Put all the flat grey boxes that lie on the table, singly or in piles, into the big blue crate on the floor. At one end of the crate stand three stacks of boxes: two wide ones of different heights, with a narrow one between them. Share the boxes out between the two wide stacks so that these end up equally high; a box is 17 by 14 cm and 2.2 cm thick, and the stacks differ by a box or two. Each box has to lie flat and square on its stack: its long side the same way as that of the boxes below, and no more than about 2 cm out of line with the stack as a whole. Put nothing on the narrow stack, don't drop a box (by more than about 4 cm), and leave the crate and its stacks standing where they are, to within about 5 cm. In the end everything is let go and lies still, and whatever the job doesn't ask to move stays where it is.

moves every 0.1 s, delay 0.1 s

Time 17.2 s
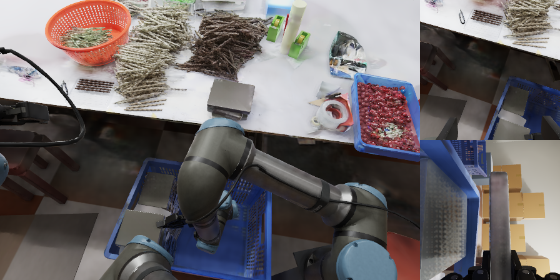C559 R446767310403508478491400501022 L405603324489586549598502519087

R501502498
hold
hold
hold
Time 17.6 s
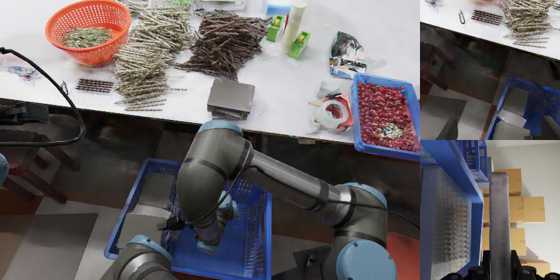C559 R447768309403508476491400501022 L405603324489586549598502519087

R499507499
R498512497
R496515496
R496513496
R495513497
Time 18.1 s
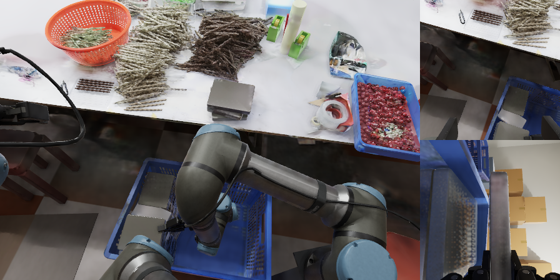C559 R446772307403508476491400501022 L405603324489586549598502519087

R496513497
R495513497500499500490
R496511496
R496510496
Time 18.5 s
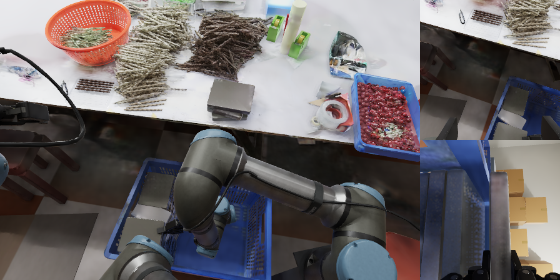C559 R445777306403508476491400501022 L405603324489586549598502519087

R498504498500500500514
R498499500500500500507
R499497500499500496510
R500497500499500493505
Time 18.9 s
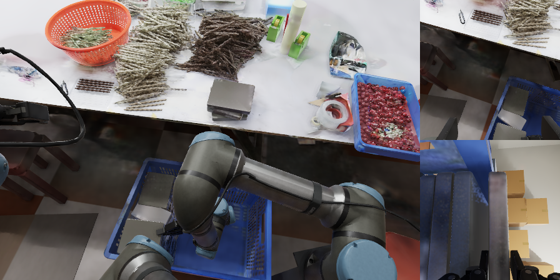C559 R444779305403509476490400501028 L405603324489586549598502519087

R500497500498500487506
R500497500498500483505
R500496500497500480509
R500497501498500480506
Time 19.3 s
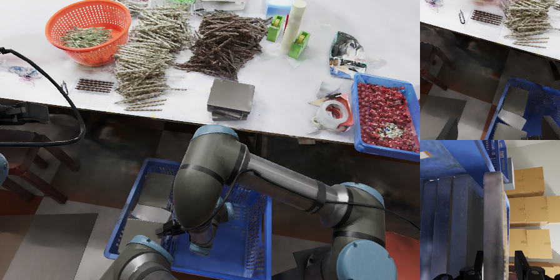C559 R444778305406525475473404503036 L405603324489586549598502519087

R500497501498500481509
R499497501498500481505
R504500499498500488500
R508504499499500495500
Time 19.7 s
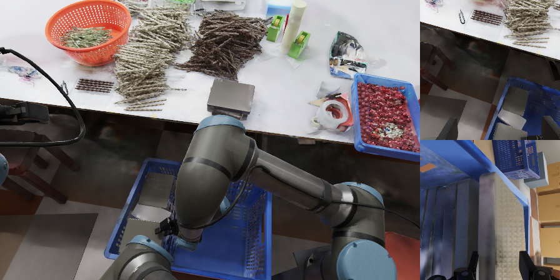C559 R445778305415547474450413506045 L405603324489586549598502519087

R511508499
R514507499
R514504499
R513495499501500503505
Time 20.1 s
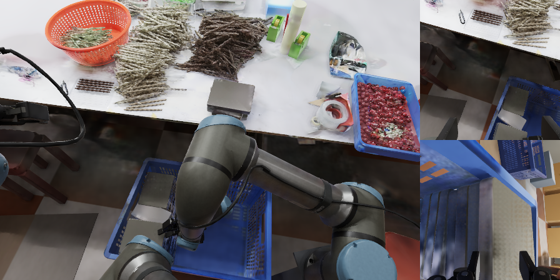C559 R449780305416548474449414506045 L405603324489586549598502519087

R509490500501500505505
R507485500501500506509
R504484501500500506500
R504483501501500506508
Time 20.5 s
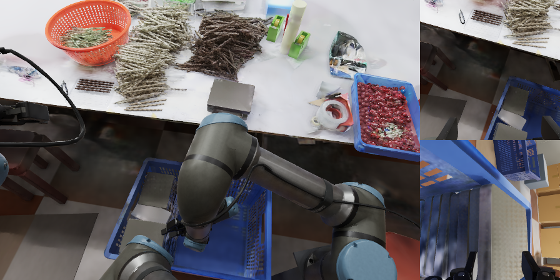C559 R453777304414544474453412505052 L405603324489586549598502519087

R505483501501501507500
R506484500501501505515
R507485500500501504511
R507486500500500502529
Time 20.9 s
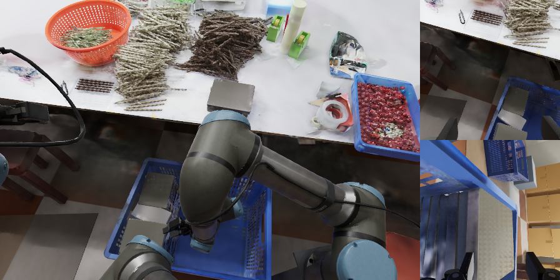C559 R455771304411538475460409505063 L405603324489586549598502519087

R509487500500500502519
R505492500500500501518
R502496501500500500506
R499498501
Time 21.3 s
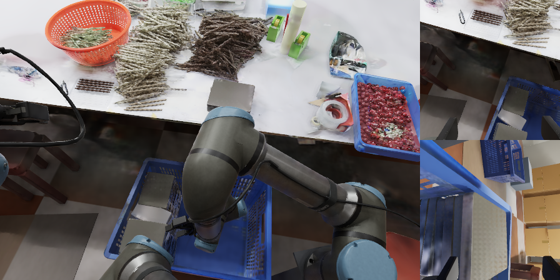C559 R458768304410537475461408505087 L405603324489586549598502519087

R499498501
R499498501
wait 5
R499499503501501500500
R498496509502504501500
R496490519504507501500
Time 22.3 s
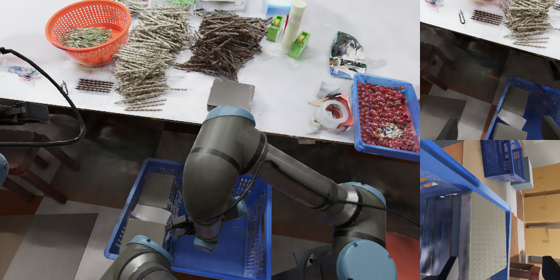C559 R457767305410537476461408505087 L405603324489586549598502519087

R495483528505511502500
R494476538507515503500
R498470547508519504500
R501463553510522504500
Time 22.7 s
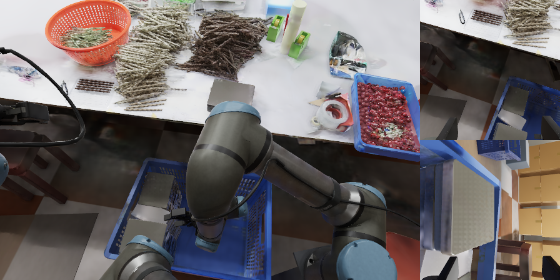C559 R455761316407535492464407504087 L405603324489586549598502519087

R507456558510524504500
R513451561510526505500
R521447562509528507500
R530444561509529508500
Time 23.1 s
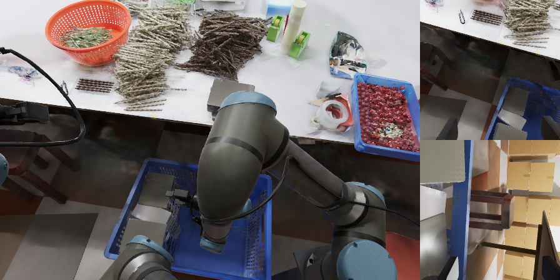C559 R458745337408528526471404502087 L405603324489586549598502519087

R538442559508530508500
R546442555507529508500
R552444549506529509500
R557447543506528509500
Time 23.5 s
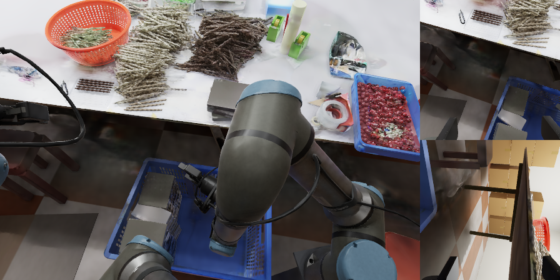C559 R473724359422515561482402501087 L405603324489586549598502519087

R560452537505527509500
R560458529504525508500
R557464522502522508500
R550470516502519507500
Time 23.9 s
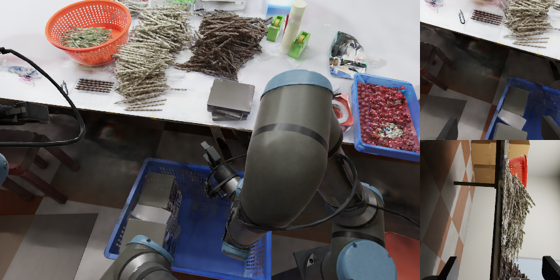C559 R494707372446504584493400500087 L405603324489586549598502519087

R542477512501515506500
R532485507501511504500
R520491504500507503500
R508496501500503501500
